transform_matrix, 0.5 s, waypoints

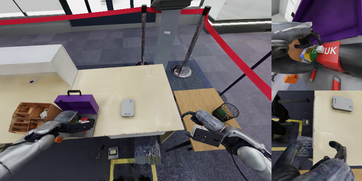R 359 -247 171, 12 58 -80, 98 4 17, 59, tips 73 75 133, 62 151 132, 38 110 68, 21 117 74, -1 120 70. L 433 339 30, 0 1 -100, -100 -3 0, 42, tips 54 -94 137, 44 -152 138, 17 -116 74, -1 -125 83, -22 -128 77. Camera 227 -33 638, 58 1 -82, -3 -100 -3
right matrix: -0.134 0.984 0.116 0.359 0.812 0.042 0.583 -0.247 0.569 0.172 -0.804 0.171; gripper: 0.059; thumb: 0.073 0.075 0.133; index: 0.062 0.151 0.132; middle: 0.038 0.110 0.068; ring: 0.021 0.117 0.074; little: -0.001 0.120 0.070
left matrix: 0.032 -0.999 -0.003 0.433 -0.999 -0.032 0.011 0.339 -0.011 0.002 -1.000 0.030; gripper: 0.042; thumb: 0.054 -0.094 0.137; index: 0.044 -0.152 0.138; middle: 0.017 -0.116 0.074; ring: -0.001 -0.125 0.083; little: -0.022 -0.128 0.077

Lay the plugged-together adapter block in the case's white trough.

right matrix: -0.132 0.984 0.116 0.358 0.813 0.041 0.581 -0.247 0.568 0.171 -0.805 0.172; gripper: 0.064
left matrix: 0.030 -1.000 -0.004 0.434 -1.000 -0.030 0.003 0.339 -0.003 0.004 -1.000 0.030; gripper: 0.062; thumb: 0.054 -0.091 0.137; index: 0.044 -0.153 0.138
